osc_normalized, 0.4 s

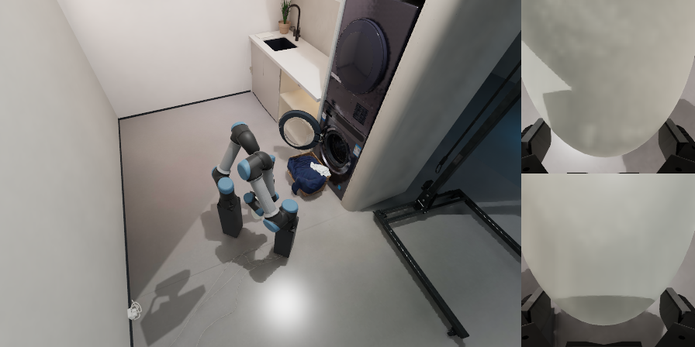R 96 55 368, 40 -1 -92, -1 -100 1, 78. L 315 53 368, -41 1 -91, 1 100 0, 78. Camera -968 -424 2073, 62 25 -74, 38 -93 0

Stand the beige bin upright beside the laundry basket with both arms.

[0.117, 0.038, -0.020, 0.006, -0.010, 0.020, -0.84, 0.115, 0.061, -0.018, 0.002, 0.002, 0.022, -0.84]
